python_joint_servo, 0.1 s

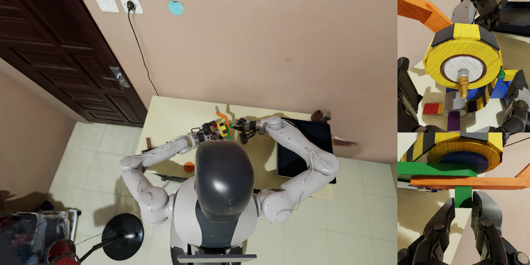R joints 22 -30 -38 -93 -84 -12 -40, 456 -150 170, 20 87 -44, 55 28 79, 21. L joints 32 -51 -6 -98 43 -4 15, 425 -68 164, 39 -92 -3, -92 -38 -11, 113. Camera 26 56 1227, 34 1 -94, -1 -100 -1
right.servo_j([0.384, -0.515, -0.668, -1.621, -1.459, -0.206, -0.706])
right.gripper.move(0.021)
left.servo_j([0.561, -0.898, -0.112, -1.706, 0.754, -0.066, 0.266])
left.gripper.move(0.113)

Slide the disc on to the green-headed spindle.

right.gripper.move(0.000)
left.servo_j([0.572, -0.782, -0.105, -1.797, 0.749, -0.081, 0.248])
